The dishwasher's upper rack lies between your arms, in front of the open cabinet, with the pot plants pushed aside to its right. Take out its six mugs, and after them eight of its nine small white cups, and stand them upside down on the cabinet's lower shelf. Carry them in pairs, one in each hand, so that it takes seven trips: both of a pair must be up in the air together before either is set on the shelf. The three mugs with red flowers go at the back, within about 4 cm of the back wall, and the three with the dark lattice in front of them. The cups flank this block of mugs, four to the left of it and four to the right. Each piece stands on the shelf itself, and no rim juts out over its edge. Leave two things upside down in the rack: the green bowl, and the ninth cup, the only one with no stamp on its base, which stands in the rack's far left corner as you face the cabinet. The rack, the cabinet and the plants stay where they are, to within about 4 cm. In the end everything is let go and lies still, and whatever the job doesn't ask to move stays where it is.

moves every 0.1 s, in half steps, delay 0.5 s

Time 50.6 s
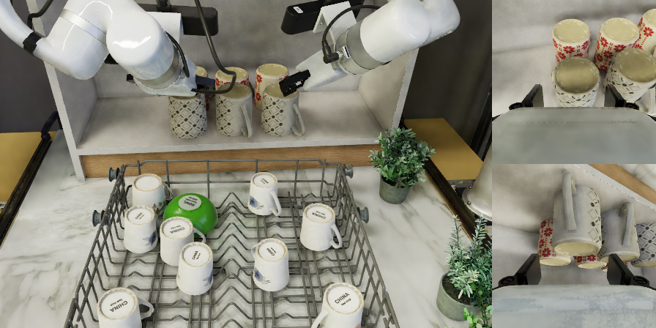C536 R530596450456564563418500443073 L470598445507564576400500509072

L552526414500506500500
L566538373500508500500
L565550337502510502500
L557560312504512502500
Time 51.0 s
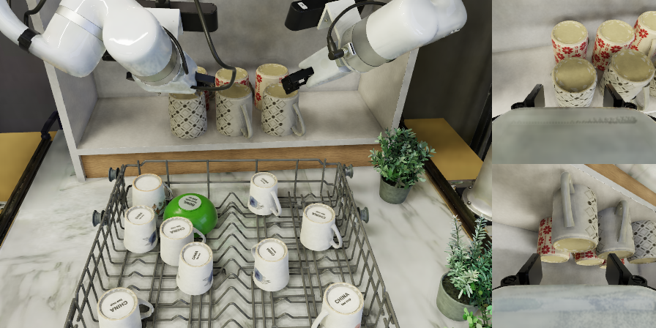C536 R530597450456564563418501443073 L470598444506564576400500508072

L539568297506514501500
L515572296506514499500
L493570309508514499500
L479562337508512499500
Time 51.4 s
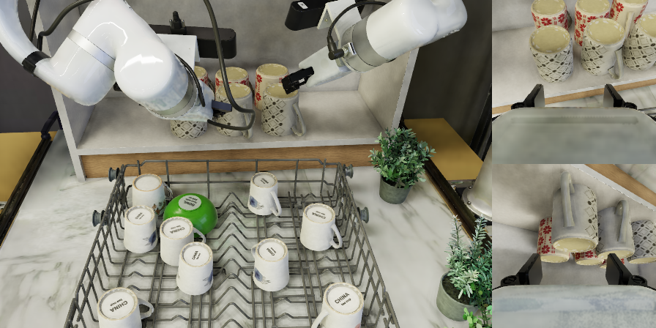C536 R530597450456564563418501443073 L480604424509564576401500512072

L473550375506510499500
L482530430504506500500
L494510473
L500500496
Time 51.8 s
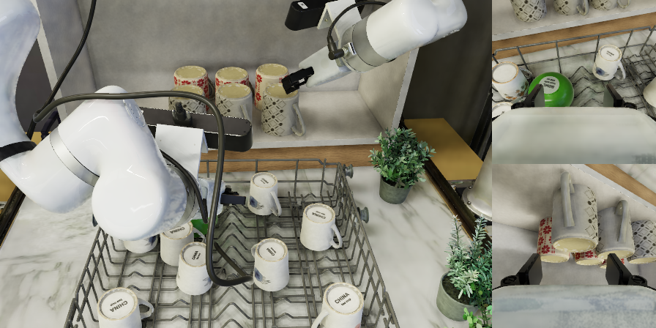C536 R530597450456564563418501443073 L486618382517561578402500521072

hold
hold
hold
R496504496
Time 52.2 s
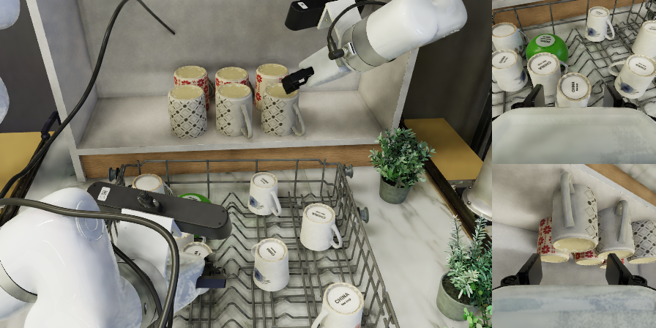C536 R530597450456564563418501443073 L482626360521558579404499527072

R485512485498504500500
R473526467498508498500
R462540450500508498500
R456552434502508498500
R455562420506510497500
R458568410510510499500
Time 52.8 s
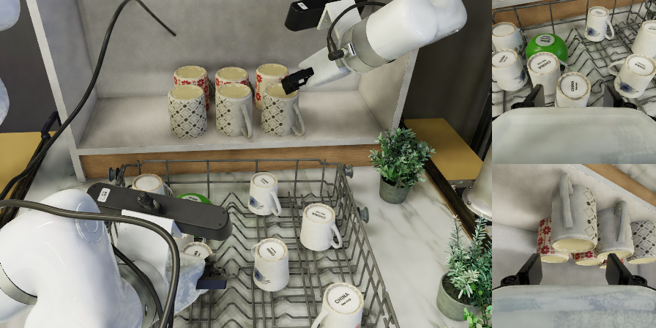C536 R530597449457564563418500443073 L482626360521558579404499526072

R465572402512508503500
R475572403514506505500
R484568408514504505500
R491558419514502505500
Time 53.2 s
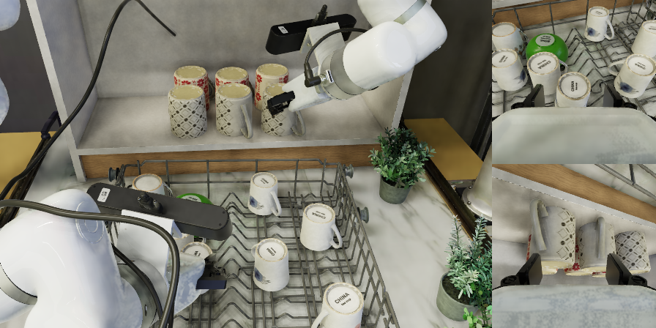C536 R523605438462564567413500450073 L482626360521558579404499526072

R496544437511502507500
R499530464506500505500
R499514486
R498502498
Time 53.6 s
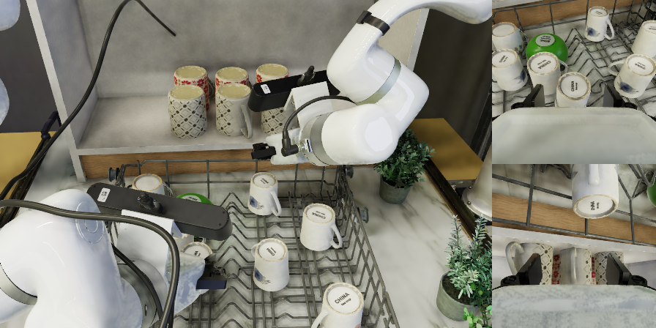C536 R517619419465556575410500457073 L482626360521558579404499526072

hold
hold
hold
R495508508 L501510508
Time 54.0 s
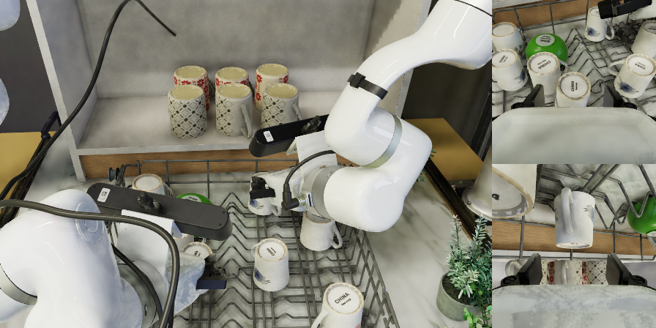C536 R516626409463550578409500458073 L482626360521558579404499526072

R493516515 L505518516
R492520521 L504522522
R492520521 L504522520
R492520521 L504520518
R492520521 L504520518
R492520521 L504520520
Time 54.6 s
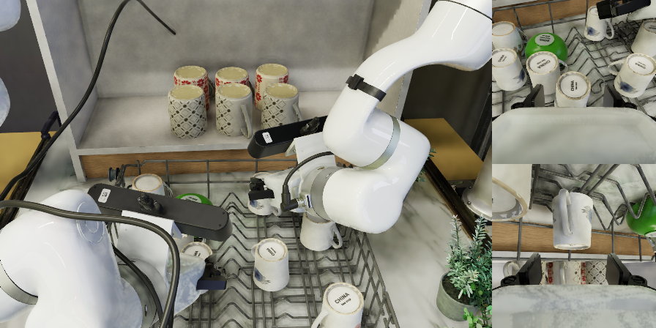C536 R515627409463550578409499458073 L482627361522558579404500527072

R492520521 L504522522
R492520519 L504522520500498498500
R492518519 L504520518
R497510512500500498468 L503512510500500500468
